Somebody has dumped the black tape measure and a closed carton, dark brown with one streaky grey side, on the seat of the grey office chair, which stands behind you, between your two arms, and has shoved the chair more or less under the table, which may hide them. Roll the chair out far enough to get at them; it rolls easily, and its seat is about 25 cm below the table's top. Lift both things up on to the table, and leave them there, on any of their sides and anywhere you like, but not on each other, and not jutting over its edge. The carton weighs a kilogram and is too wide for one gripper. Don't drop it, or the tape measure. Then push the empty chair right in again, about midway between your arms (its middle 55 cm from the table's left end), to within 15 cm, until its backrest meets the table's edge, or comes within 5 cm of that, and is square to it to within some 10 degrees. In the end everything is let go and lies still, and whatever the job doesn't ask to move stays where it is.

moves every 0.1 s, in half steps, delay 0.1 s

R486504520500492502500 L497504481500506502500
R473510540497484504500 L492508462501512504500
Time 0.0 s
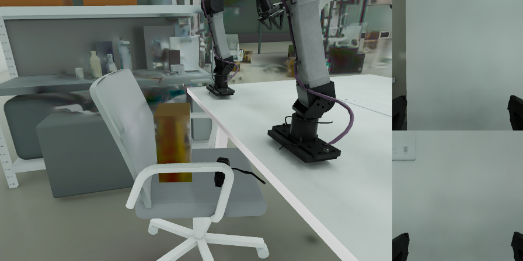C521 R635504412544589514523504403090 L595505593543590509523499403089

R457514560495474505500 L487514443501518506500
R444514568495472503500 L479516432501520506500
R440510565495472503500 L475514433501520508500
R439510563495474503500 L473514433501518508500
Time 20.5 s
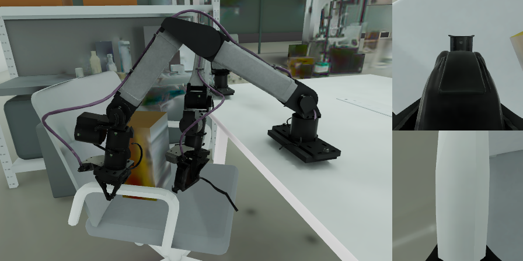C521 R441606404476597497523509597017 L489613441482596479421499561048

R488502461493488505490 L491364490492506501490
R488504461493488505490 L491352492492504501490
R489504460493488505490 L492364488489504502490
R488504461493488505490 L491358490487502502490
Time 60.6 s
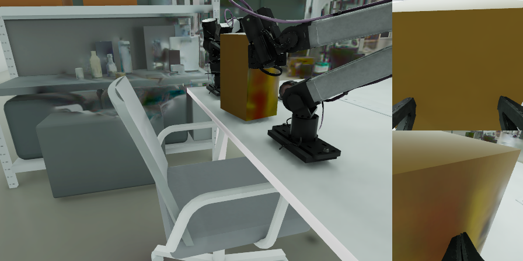C521 R556525463525515596597494475000 L533524502542516411410503457071

R433482515503470541500 L509466493478496512500
R433478515505470541500 L509462493475496514500
R433478515505470541500 L509464493476496512500
R433484515503470539500 L509470493478496512500
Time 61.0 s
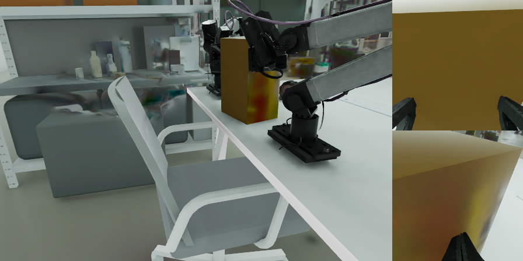C521 R556527463525517595597494475000 L533527502543519412410504457071

R433488515502470537500 L509476493480496511500
R431492515502468537500 L507480493482496509500
R431492515502468535500 L507480495484498509500
R429492514500468535500 L507480495484498509500
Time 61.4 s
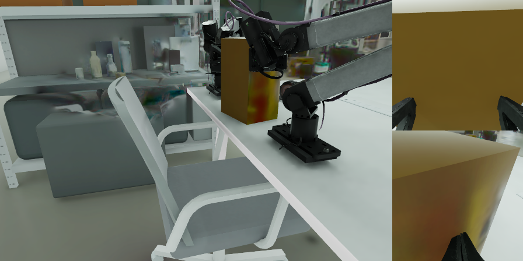C521 R557528463526518595596496474000 L534527502543519412410503457071

R427492514501466533500 L505480495485498508500
R427492514501466533500 L507480495485498508500
R427492514501466533500 L507480495485498508500
R427492514501466533500 L505480495485498508500
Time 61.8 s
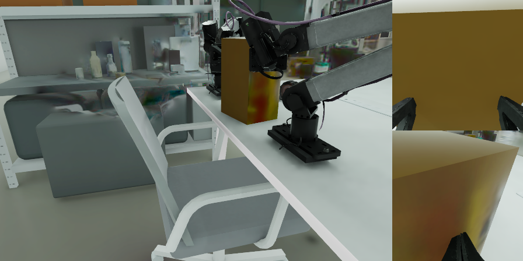C521 R557528463527518595596497473000 L534527502543519412410502456071

R427490514501466531500 L507480495485498508500
R427490514501466531500 L507478495485498508500
R427490514501466531500 L507480495485498508500
R438492508497468528500 L504478499488498508500
R451492500496470526500 L503478505490498509500
R463492492492472523500 L501478508495498507500
R474492485489474518500 L500478512499498508500
R487490480486480510500 L501478516503498507500
R504488476485486506500 L501480520507498507500
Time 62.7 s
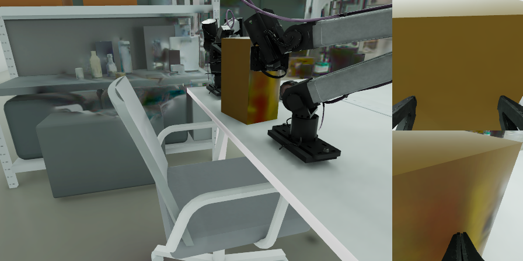C521 R556528461519522596598501480000 L533526503542521412410501457071

R508478477479490505500 L500480522513498508500
R509470481477492506500 L502480523521496508500
R503462482472490507500 L502474523525496510500
R503464484468490507500 L502476523529496511500
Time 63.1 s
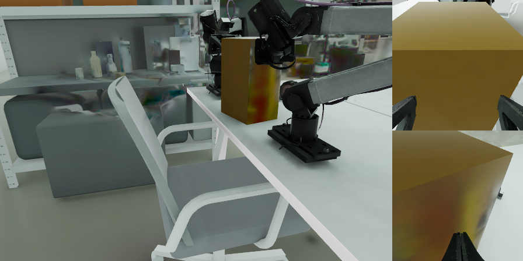C521 R558522458514532594599500485000 L532518505541528413410498457071

R496458485465486504500 L502474523533496512500
R492452485464482506500 L500470522534498512500
R484444485465476504514 L498462522536500512500
R478438486465470504505 L496458522536500514500
